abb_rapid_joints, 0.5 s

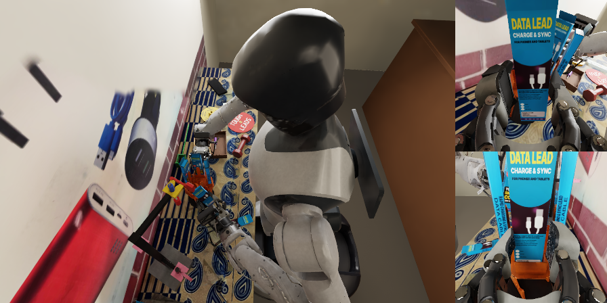R joints -41 -37 11 -73 -79 -50 -74, 343 -128 195, -5 98 20, 100 5 0, 40. L joints 115 -56 -67 -128 63 -14 8, 286 37 241, 66 -75 3, -73 -63 27, 41. Camera 168 380 1055, 5 -57 -82, -100 -9 0
T_ROB_R: MoveAbsJ [-40.6,-36.7,11.2,-72.8,-79.4,-50.2,-73.7], vmax, fine, tool0;
T_ROB_R: g_MoveTo 40.5;
T_ROB_L: MoveAbsJ [114.7,-55.6,-66.7,-127.9,63.5,-13.7,7.6], vmax, fine, tool0;
T_ROB_L: g_MoveTo 41.2;

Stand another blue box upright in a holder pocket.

T_ROB_R: MoveAbsJ [-38.1,-36.4,7.6,-72.8,-78.2,-49.3,-74.0], vmax, fine, tool0;
T_ROB_R: g_MoveTo 29.4;
T_ROB_L: MoveAbsJ [107.7,-62.1,-61.1,-122.9,68.8,-14.3,11.5], vmax, fine, tool0;
T_ROB_L: g_MoveTo 0.0;
